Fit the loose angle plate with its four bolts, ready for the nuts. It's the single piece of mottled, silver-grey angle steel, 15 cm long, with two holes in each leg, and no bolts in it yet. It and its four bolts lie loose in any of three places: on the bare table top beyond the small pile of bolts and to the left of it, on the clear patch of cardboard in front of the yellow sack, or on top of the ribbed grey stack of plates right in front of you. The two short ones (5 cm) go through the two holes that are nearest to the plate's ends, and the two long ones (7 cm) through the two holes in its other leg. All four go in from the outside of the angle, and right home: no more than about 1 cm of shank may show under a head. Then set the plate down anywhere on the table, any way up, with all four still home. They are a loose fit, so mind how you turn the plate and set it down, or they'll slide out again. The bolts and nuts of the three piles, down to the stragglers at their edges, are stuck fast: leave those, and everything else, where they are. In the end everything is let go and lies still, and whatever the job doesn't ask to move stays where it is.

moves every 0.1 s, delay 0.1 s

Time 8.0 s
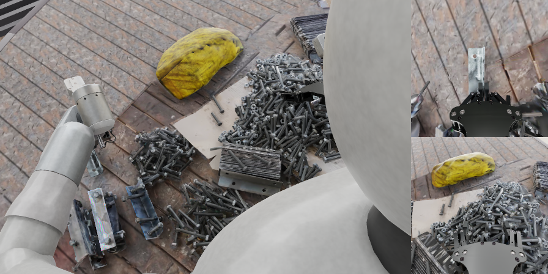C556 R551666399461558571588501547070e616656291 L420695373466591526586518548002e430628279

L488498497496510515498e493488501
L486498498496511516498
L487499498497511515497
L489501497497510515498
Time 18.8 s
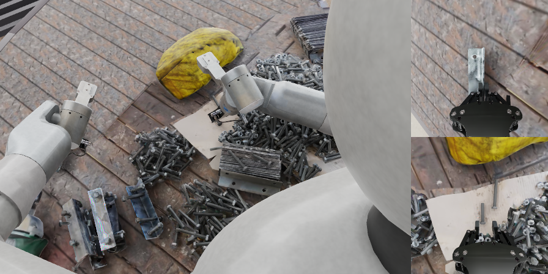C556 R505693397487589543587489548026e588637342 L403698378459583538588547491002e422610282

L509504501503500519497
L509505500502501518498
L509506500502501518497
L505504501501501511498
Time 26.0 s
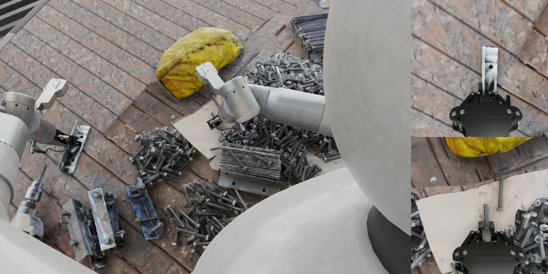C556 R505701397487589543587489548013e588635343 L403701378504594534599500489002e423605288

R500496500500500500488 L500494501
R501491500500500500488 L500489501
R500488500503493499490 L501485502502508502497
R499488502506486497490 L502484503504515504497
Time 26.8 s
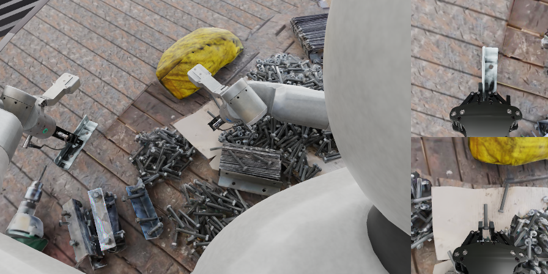C556 R503696395482586548572479566013e592632346 L408694378508593536592507462002e420600284

R495486497508484495490e507481513 L517484502504519504497
R495486497508484495490e506478514 L517485501504519504497
R495485498508484495490 L518485501504518504497
R495485498508484496490 L518485501504518503497
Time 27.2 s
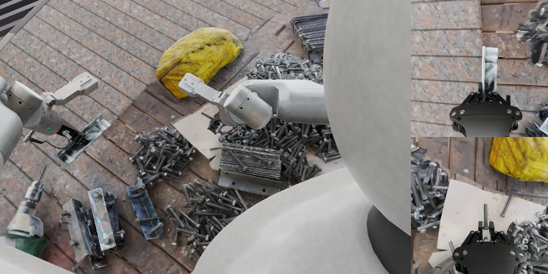C556 R501691393476582551553467578013e594626351 L416689378512592538578515439002e418596281

R495486497508484496490 L519486502504518503497e497497494
R496486497508484495490 L518487502504518504497e497498495
R496485497508484495490e502469514 L521487502504518503497
R495485497508484495490e501466514 L520487501504518504497
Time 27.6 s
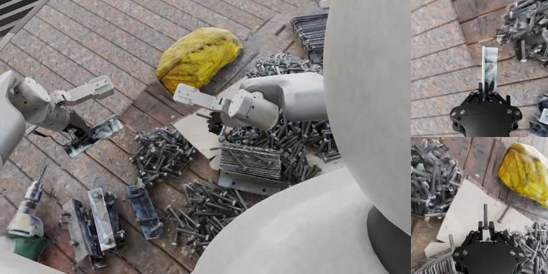C556 R499688391469579553534458584013e596620354 L422685378517591538561521423002e417594280

R495483500508484495490 L519487502504519504497
R495484499508484496490 L519487501504519504497
R496484498508484496490 L520487502504518504497
R496485497508484496490 L521487502504518503497
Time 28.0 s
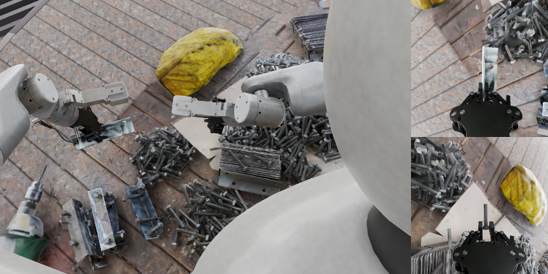C556 R496683388461576552508446584013e596607358 L432681377523590537533529410002e417591280

R495484498508485496490 L521488502504519504497
R495485498508485495490 L521488502504519504497
R494484497508484496490e497468504 L522488502504519504497
R494484496508483496490 L520488502504519504497e501500503
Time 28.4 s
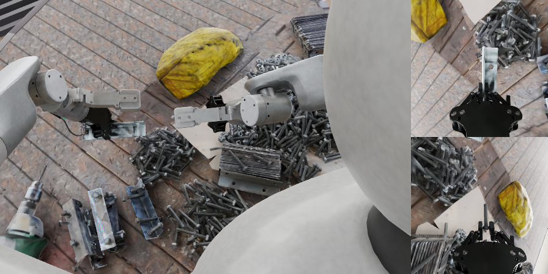C556 R494678386454573550486438577013e596597360 L440677377528590535506534406002e418589281

R495484497508484495490 L521488501504519504497e502501503
R494485497508484495490 L523488502504518503497
R493485496508484496490 L523489501504518503497
R494485496507484496490 L522488503504519504497
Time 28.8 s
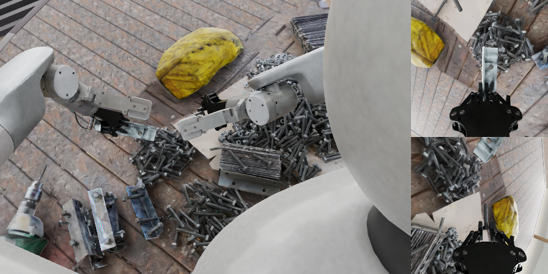C556 R492673384448572546465432565013e594586361 L448673377531590531479538410002e419588282

R493486495507484496490 L521488503504519504497
R493485495508484496490 L522488502504519504497
R494488494507485496490 L519490502504517503497
R494490496506488496490 L517491502503514503497
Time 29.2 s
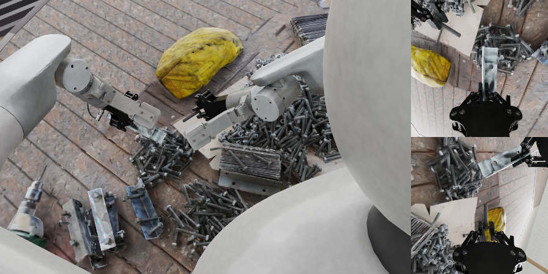C556 R490669382442571540448430548013e593577360 L456670377534590526453540421002e420586286

R495492497505490497490e500494499 L513492502503511502497
R496494498503494499490e504500500 L508494502502507501497
R497496499502496500490 L507495502501505501497
R497497497502495499490 L507494502502506501497
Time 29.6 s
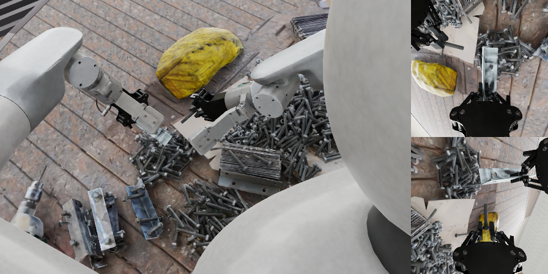C556 R488667381440571537440429537013e593574360 L461668377535591524443541429002e421586287

R497497498502495499490 L507494503502506501497
R496497498502495499490 L507494503502505501497
R497497499503496499490 L507494503502506501497
R496497499503496499490e501502500 L507494502502506501497
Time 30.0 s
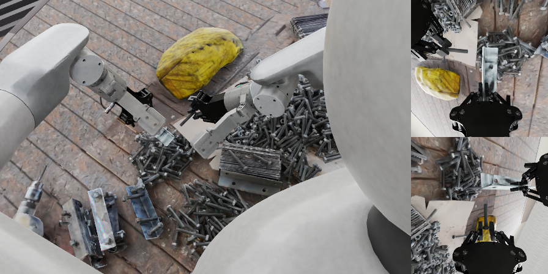C556 R487667379438571534436430531013e592573359 L463668377535591522437540434002e422585289

R497497499502496499490e503504501 L506494503502504501497
R498498499 L504495503e500504501
R499498501 L503496503e500504500
R499498501 L502498501
